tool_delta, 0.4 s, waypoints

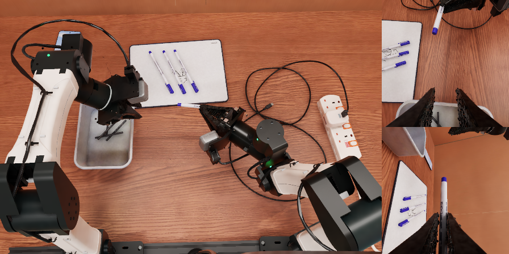R 33 745 327, -78 8 62, 4 -98 18, 8. L -130 718 314, 63 78 2, 8 -4 -100, 23. Camera 905, 0 93 35, 100 0 0

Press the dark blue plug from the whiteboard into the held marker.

R463497535498481539494 L486499477504503501501
